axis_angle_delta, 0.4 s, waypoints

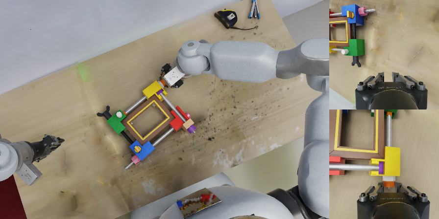R 488 -109 29, 17 28 -94, 93 27 25, 25. L 409 301 137, 15 -34 -93, -29 88 -37, 20. Camera 145 41 1239, 20 -9 -98, -42 -91 0

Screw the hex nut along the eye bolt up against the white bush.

right position: 1.2 -0.7 -0.1; rotation: -0.33 0.94 -0.02 16.3; gripper: 1.6
left position: 0.0 0.0 0.0; gripper: 2.0
